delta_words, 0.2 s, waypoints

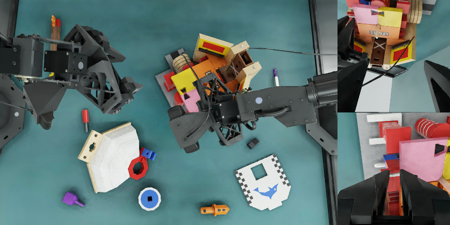R 108 685 148, -19 97 15, -43 -22 88, 11. L -64 524 186, 49 85 21, -51 8 86, 62. Camera 784, 3 98 21, 100 -3 0

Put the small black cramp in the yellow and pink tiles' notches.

R right 16 up 29 near 25 tipaway 1 cw 7 open 28 L near 1 tipaway 0 close 1
